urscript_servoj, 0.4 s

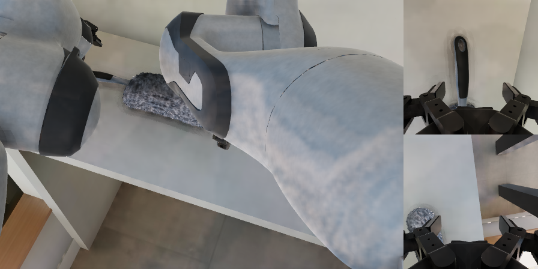R joints 45 17 -18 -110 11 122 74, 517 47 247, -9 4 -99, -99 14 10, 84. L joints -7 47 26 -99 -68 150 -69, 691 456 83, 40 -9 -91, 92 5 40, 85. Camera 92 -40 907, 50 18 -85, 33 -94 0
servoj([0.7855, 0.2979, -0.3127, -1.9239, 0.1992, 2.1330, 1.2955]) # right
rq_move(2) # right
servoj([-0.1227, 0.8124, 0.4601, -1.7357, -1.1845, 2.6266, -1.2121]) # left
rq_move(0) # left

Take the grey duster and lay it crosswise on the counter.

rq_move(0) # right
servoj([-0.2049, 0.6451, 0.5636, -1.8638, -1.0324, 2.5698, -1.3182]) # left
